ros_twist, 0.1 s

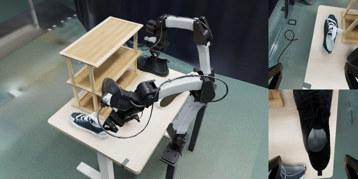R 362 -270 153, 4 -3 -100, -5 -100 3, 97. L 258 414 253, 68 12 -72, 18 -98 1, 98. Camera -190 950 1048, 38 -63 -67, -85 -52 0

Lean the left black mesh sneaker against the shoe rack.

right_twist: {linear: {x: 0.009, y: -0.025, z: -0.005}, angular: {x: 0.00, y: 0.00, z: 0.00}}
right_gripper: {position: 0.098}
left_twist: {linear: {x: 0.000, y: 0.000, z: 0.000}, angular: {x: 0.00, y: 0.00, z: 0.00}}
left_gripper: {position: 0.098}
